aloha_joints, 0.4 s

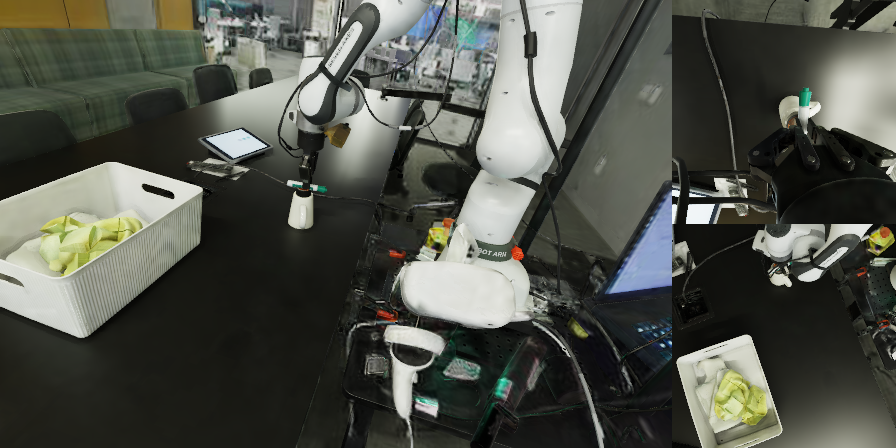R joints -23 16 0 -137 -3 153 -27, 459 -194 143, -2 -1 -100, -12 99 -1, 17. Camera 170 660 575, 18 -83 -53, -95 -29 14
[-0.400, 0.274, 0.003, -2.394, -0.045, 2.666, -0.480, 0.20]

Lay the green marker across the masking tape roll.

[-0.398, 0.289, -0.001, -2.367, -0.009, 2.664, -0.498, 0.00]
